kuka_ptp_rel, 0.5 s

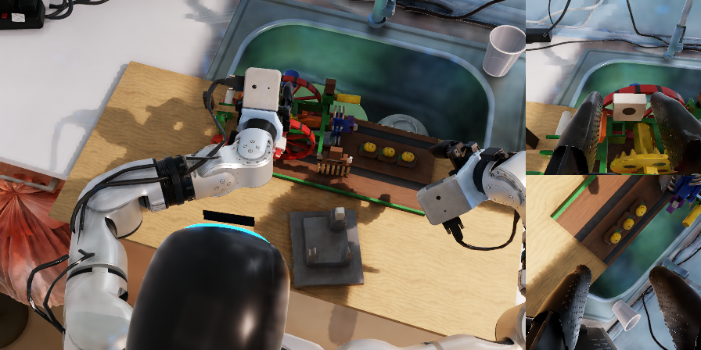R joints -54 -78 40 26 -9 -46 53, 348 -241 139, 50 32 -80, 54 61 58, 51. L joints -75 32 -72 11 -91 2 62, 446 27 141, 96 -1 -28, 0 -100 3, 42. Camera -90 -50 860, 47 8 -88, 16 -99 0

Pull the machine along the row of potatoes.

R: GRIP(51.7)
L: PTP_REL {A1 0.29, A2 4.00, A3 0.47, A4 -9.51, A5 -1.07, A6 0.64, A7 5.03}
L: GRIP(42.3)
